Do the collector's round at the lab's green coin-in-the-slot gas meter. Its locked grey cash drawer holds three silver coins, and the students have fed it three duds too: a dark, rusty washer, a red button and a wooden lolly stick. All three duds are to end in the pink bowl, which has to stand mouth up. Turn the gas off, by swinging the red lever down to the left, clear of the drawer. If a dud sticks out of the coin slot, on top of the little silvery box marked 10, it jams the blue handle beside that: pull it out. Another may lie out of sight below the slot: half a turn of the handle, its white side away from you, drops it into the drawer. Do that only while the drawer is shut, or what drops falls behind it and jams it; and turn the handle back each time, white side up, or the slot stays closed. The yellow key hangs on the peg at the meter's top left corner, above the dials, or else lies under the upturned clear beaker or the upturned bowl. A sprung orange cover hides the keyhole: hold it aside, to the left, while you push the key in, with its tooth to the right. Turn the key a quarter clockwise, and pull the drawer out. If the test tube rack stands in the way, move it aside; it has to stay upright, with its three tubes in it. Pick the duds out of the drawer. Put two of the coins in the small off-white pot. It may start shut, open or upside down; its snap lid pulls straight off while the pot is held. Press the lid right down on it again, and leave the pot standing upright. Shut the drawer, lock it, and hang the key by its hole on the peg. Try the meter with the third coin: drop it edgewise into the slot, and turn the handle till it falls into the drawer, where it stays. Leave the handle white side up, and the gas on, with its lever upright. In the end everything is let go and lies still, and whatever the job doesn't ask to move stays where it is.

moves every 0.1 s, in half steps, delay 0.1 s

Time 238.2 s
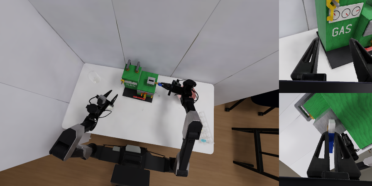C574 R540695323410515541481570431008 L459692307556517581582500443050

R495498497413514537492
R496498499413514539492
R496496499413514539491
R496496499451508521491
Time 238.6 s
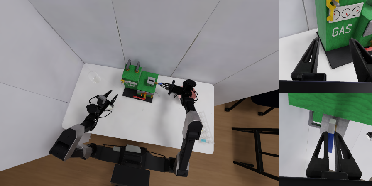C574 R540695323410515540460507408010 L459692307556517581582500443050

R496496499489502504490
R496498499
R496498499
R496496499
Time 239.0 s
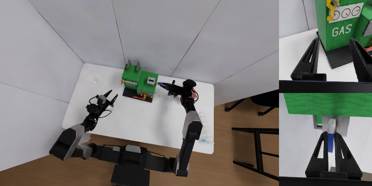C574 R540695323410515540458494409011 L459692307556517581582500443050

R496496499
R496496499
R496496499
R496496499
R496496499
R496498499
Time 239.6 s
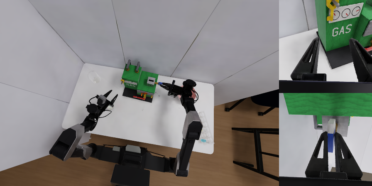C574 R540695323410516541458493410011 L459692307556517581582500443050

R496498499540492483490
R496498499577486466490
R496498499592482460491
R498498498591482460491
R496500499591482462491
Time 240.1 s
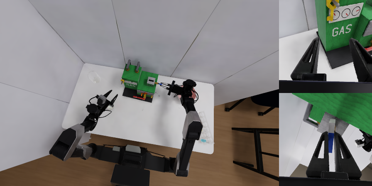C574 R540695323410516541470547417009 L459692307556517581582500443050

R496500499591482462492
R496498499591482462492
R498500498591482460492
R498500498592482460492
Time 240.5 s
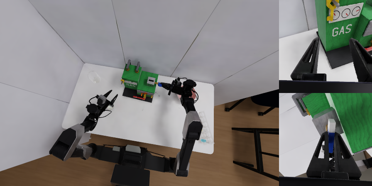C574 R540695323410516541499592462009 L459692307556517581582500443050

R498500498592482460491
R498500498592480460491
R498500498594480459491
R498500498594480459490
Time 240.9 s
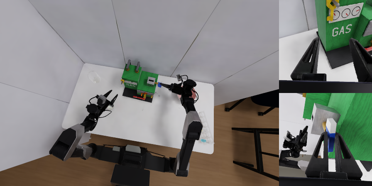C574 R540695323410517541530592527011 L459692307556517581582500443050

R498500498596482459490
R498500498595482461490
R498500498594482459490
R498500498594482459490
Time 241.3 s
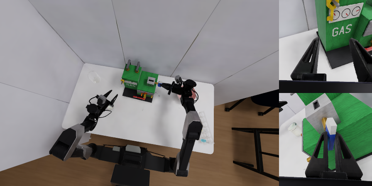C574 R540695322410516541544541580011 L459692307556517581582500443050

R498500498594482459490
R498500498555488476526
R496500499515494493526
R498500502504498499520
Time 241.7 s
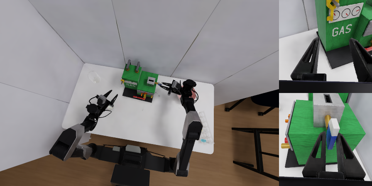C574 R538694322410516540539490592024 L459692307556517581582500443050

R511504506
R515508507
R517508507
R513508506
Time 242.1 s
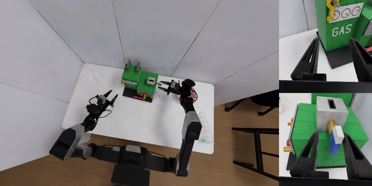C574 R537694322409515539537489592035 L459692307556517581582500443050

R509506505
R504504501
R502504502
hold
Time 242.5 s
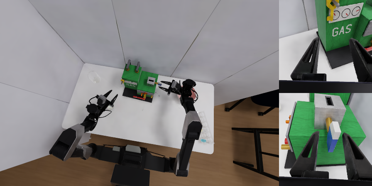C574 R538694322409515540538489592035 L459692307556517581582500443050

hold
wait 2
R513498496
R527496489
R540496483498504500500
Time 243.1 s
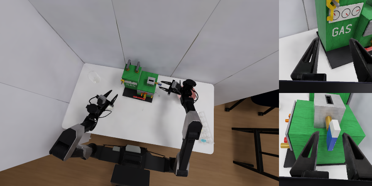C574 R540695322409515539538488592035 L459692307556517581582500443050

R543492478498506498500
R524494465496518499493
R506498454492532499493
R488498441491536497489
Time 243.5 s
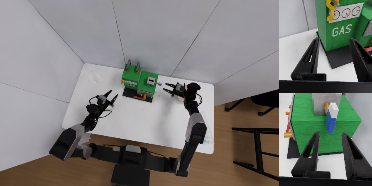C574 R547697318414518548547492588031 L459692307556517581582500443050

R475488435495534497493
R473488436496534499489
R473492438494534499493
R473496440494532499490
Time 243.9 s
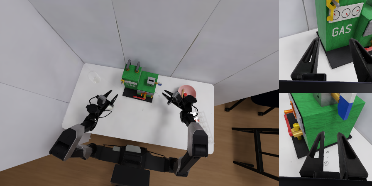C574 R545700308431524568569496572018 L459692307556517581582500443050

R471496440494532499493
R471500440491532497493
R469502440491532497500
R450512458494524499494
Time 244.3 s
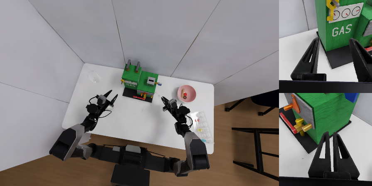C574 R543703299452530582586499551004 L459692307556517581582500443050

R431526475492516501500
R437528489492508501500
R436538493492504499500
R435540497492506499500
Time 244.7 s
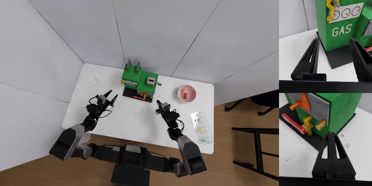C574 R534706295463534587592501539000 L459692307556517581582500443050

R424548495490504500500
R444534495494500499500
R446534491494502499500
R443536489494508499500
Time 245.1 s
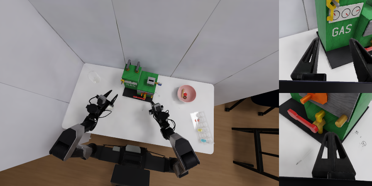C574 R524713295467538586594502535000 L459692307556517581582500443050

R424542485496504499500
R445532487
R445536489496502499500
R442538494496508499500
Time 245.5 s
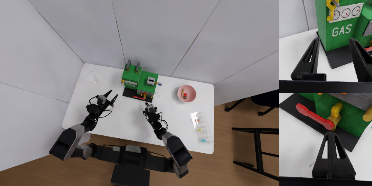C574 R515719293472540587595502530000 L459692307556517581582500443050

R423546491496506499500
R425552501495504497500
R429556514497504494500
R437556523497506496500
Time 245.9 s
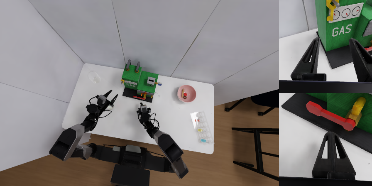C574 R503725294478540589597502524000 L459692307556517581582500443050

R458544513495504497500
R469536518
R474524527498504498500
R475520531
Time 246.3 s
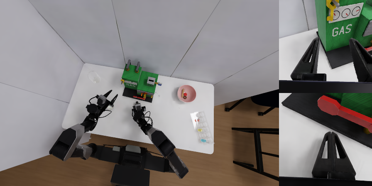C574 R496731299481542589598500521000 L459692307556517581582500443050

R481522520
R487516517
R491508518
R493504517
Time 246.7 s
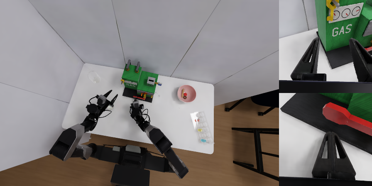C574 R493733303482542589598500520000 L459692307556517581582500443050

R497504517
R497504517
R496502515
R496502515
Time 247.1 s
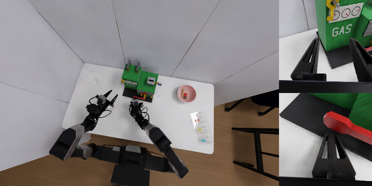C574 R492733306482542589598500520000 L459692307556517581582500443050

R498504511
R499504506
hold
hold
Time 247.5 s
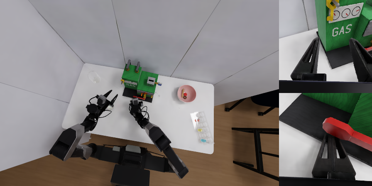C574 R491734308482542589598500519000 L459692307556517581582500443050

hold
hold
R496476501
R492450501
R496426501
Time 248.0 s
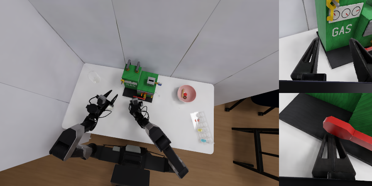C574 R491733308483544588598499520000 L459692307556517581582500443050

R502414500
R514408500507502503500
R522408498507502505500
R538416497507502505500
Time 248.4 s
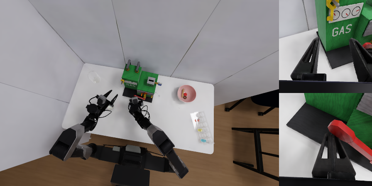C574 R492723307482545587598499521000 L459692307556517581582500443050

R550424495507502503500
R552440497505504503500
R546456498505506503500
R536470500504504501500
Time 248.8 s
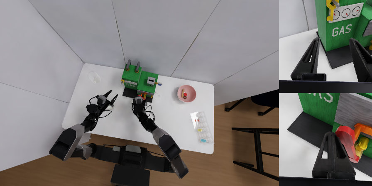C574 R498713305481544588598500522000 L459692307556517581582500443050

R531476501
R527478501
R521482503
R521486503
